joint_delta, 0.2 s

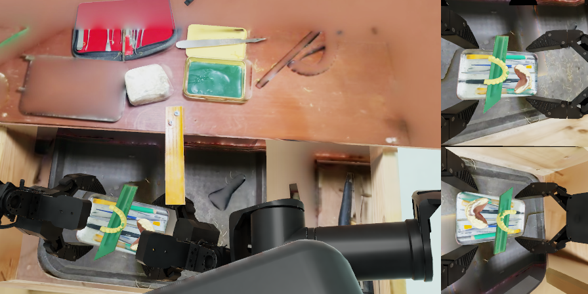R joints -5 -18 73 -97 -22 34 -18, 194 150 10, 35 56 -75, 85 -53 0, 96. L joints -8 50 -38 -86 -29 -15 -68, 249 240 5, -19 -29 -94, -85 53 1, 95. Camera 152 -46 1047, 14 2 -99, -33 -94 -7

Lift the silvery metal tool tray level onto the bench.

R500497499488498509497486 L502504502491503505497487
